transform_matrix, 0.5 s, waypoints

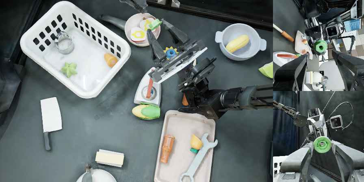R 202 2 216, 54 68 50, 77 -63 3, 32. L 242 48 232, -48 -85 -23, -37 -5 93, 43. Camera -117 -24 719, 30 7 -95, 24 -97 0
right matrix: -0.334 0.773 0.539 0.202 -0.367 -0.633 0.681 0.002 0.868 0.029 0.495 0.216; gripper: 0.032
left matrix: 0.796 -0.372 -0.477 0.242 -0.530 -0.048 -0.847 0.048 0.292 0.927 -0.235 0.232; gripper: 0.043

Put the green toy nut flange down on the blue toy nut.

right matrix: -0.333 0.775 0.538 0.202 -0.369 -0.632 0.682 0.003 0.868 0.029 0.496 0.216; gripper: 0.019
left matrix: 0.792 -0.396 -0.465 0.215 -0.521 -0.042 -0.852 0.023 0.318 0.917 -0.240 0.224; gripper: 0.042
